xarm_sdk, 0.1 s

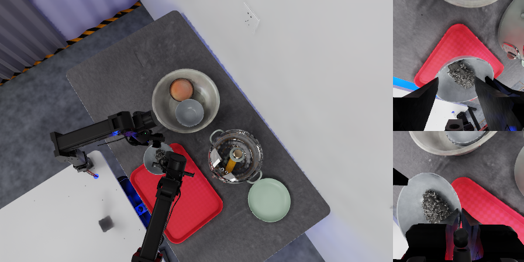R 366 44 181, 19 42 -89, 62 -75 -22, 4. L 337 150 216, 9 -36 -93, 65 -68 33, 58. Camera 394 -107 1300, 11 18 -98, 82 -57 -1
right.set_servo_cartesian([365.8, 43.5, 180.9, -165.9, -24.0, 33.8])
right.set_gripper_position(42)
left.set_servo_cartesian([336.8, 149.8, 216.0, 160.4, 9.7, 40.1])
left.set_gripper_position(559)

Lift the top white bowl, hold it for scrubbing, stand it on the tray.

right.set_gripper_position(0)
left.set_servo_cartesian([331.5, 143.7, 207.9, 167.3, 15.7, 64.7])
left.set_gripper_position(564)
